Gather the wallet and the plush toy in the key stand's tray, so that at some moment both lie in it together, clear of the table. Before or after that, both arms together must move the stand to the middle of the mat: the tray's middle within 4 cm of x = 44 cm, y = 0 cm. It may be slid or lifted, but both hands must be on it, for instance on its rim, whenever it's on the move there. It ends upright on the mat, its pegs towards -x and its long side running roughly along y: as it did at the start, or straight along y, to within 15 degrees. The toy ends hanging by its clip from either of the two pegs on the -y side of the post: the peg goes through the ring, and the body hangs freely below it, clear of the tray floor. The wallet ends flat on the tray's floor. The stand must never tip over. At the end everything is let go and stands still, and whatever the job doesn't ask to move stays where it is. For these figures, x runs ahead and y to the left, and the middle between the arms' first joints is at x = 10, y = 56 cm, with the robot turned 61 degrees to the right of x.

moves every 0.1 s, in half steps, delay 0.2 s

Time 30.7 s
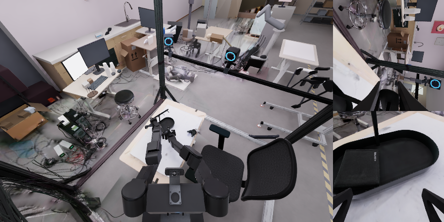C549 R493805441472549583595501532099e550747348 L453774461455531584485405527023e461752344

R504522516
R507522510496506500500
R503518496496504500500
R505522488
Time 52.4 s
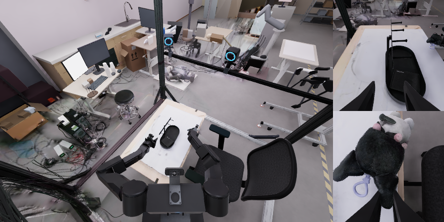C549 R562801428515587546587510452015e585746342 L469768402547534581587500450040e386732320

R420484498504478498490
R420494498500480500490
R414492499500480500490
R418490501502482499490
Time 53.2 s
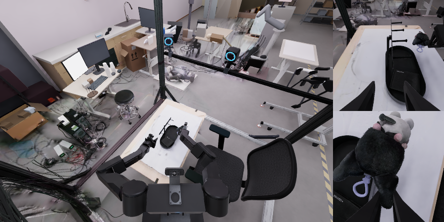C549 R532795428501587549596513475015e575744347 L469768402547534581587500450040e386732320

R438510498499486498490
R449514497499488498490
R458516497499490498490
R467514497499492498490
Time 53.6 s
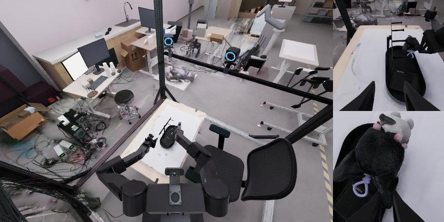C549 R519797428495587548598513485015e568744349 L469768402547534581587500450040e386732320

R481510498
R486510498
R487512500501498497490
R483514497499496498490
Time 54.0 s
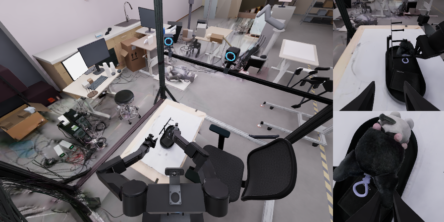C549 R514798427494587548598513488015e564744349 L469768402547534581587500450040e386732320

R482514496
R487512497499496498490
R487512496
R487514496501496497490
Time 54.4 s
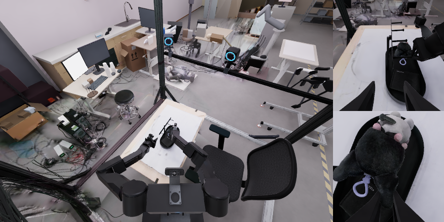C549 R511800428493587548599513490015e562744349 L469768402547534581587500450040e386732320

R488512495
R495510494
R499510494
R500510496
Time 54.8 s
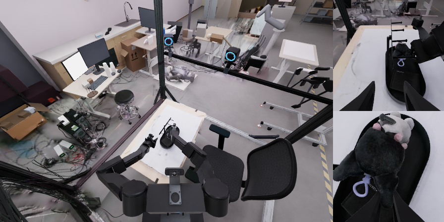C549 R509800428493587549599513492015e560744350 L469768402547534581587500450040e386732320

R499508494
R499508494
R497506495
R498506496
R498504496
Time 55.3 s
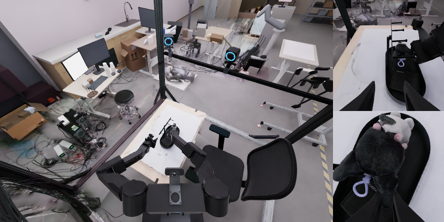C549 R509801428493587549599512492015e560744350 L469768402547534581587500450040e386732320

R498504496
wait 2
R502512495
R504526491498502501490
R506542486497504499490
R509554482496506500490
R506554486
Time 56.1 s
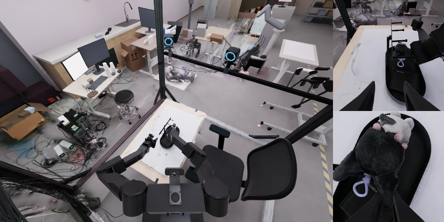C549 R509803427494586550599512492015e560745349 L469768402547534581587500450040e386732320

R504548491
R506540495
R505536493
R505526493
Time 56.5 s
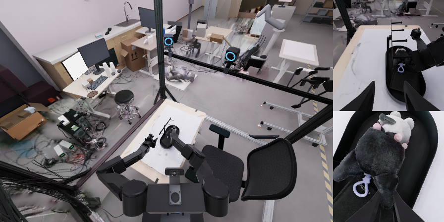C549 R509811427495587550599511491015e558747347 L469768402547534581587500450040e386732320

R505516493
R504510494
R502508495
R502508495
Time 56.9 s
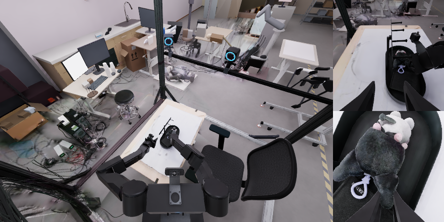C549 R510813426495587549599511491015e556748347 L469768402547534581587500450040e386732320

R502510495496502502516
R502508495498502501516
R503506496498502501514
R501502497
R500500500
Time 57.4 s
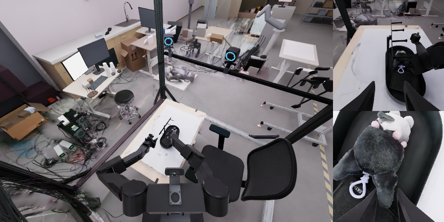C549 R510814426495587548599512490029e556748347 L469768402547534581587500450040e386732320

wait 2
R500490496
R500480491
R498472492503496501506
R506472495504496500506
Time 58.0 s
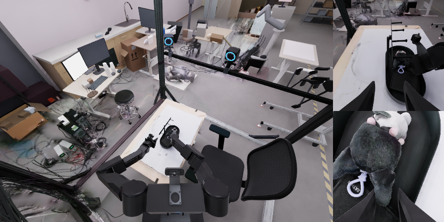C549 R509813424495588547599512488030e557748347 L469768402547534581587500450040e386732320

R513486498
R506496499
hold
R504498500
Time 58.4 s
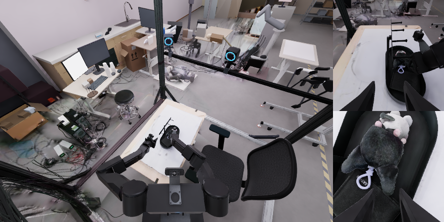C549 R510810423493588547598514489035e560749346 L469768402547534581587500450040e386732320

R503498501
R505498502
R507500501
R505500502
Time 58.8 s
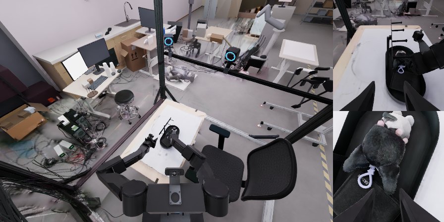C549 R509810423493588548599513490035e560749346 L469768402547534581587500450040e386732320

hold
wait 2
R500502513499496498500
R499502525498492496500
R507510528499496494500
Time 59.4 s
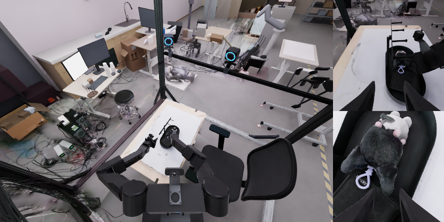C549 R509810424492587548599513492035e559748347 L469768402547534581587500450040e386732320

R499502534
R491496522
R493492513
R496488511501502502465
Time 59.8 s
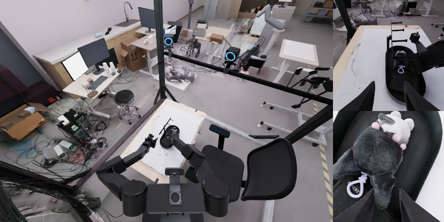C549 R511814427494588547599509495035e558747348 L469768402547534581587500450040e386732320

R495486512501502502465
R495488512501502502480
R493488508501500502483
R493492504501500502485
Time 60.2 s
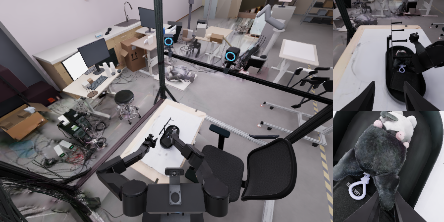C549 R511814427495588547599509494016e557747348 L469768402547534581587500450040e386732320

R495496503499500503485
R494496501499500503486
R498476501499504507490
R502458499496510515490
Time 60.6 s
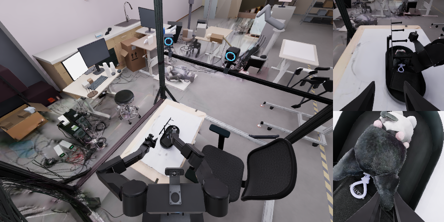C549 R510813428494588547599510494015e557746348 L469768402547534581587500450040e386732320

R502440504497512526490
R514436506497516530490
R519444506497520533490
R513454503497520535490
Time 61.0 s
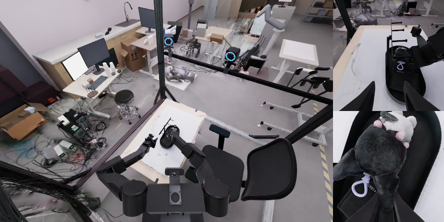C549 R510804427485589544596524484015e560746348 L469768402547534581587500450040e386732320

R509468500495520534490
R512482496492520533490
R519494493490520534490
R522494495492520533490
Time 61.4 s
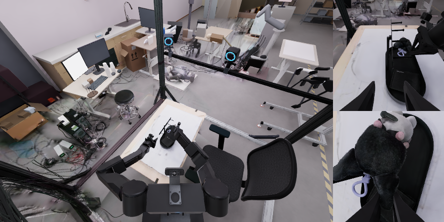C549 R510794429470584545584545471015e566748346 L469768402547534581587500450040e386732320

R525492496492522533490
R521488496492522533490
R519488497492522533490
R516488496492522533490
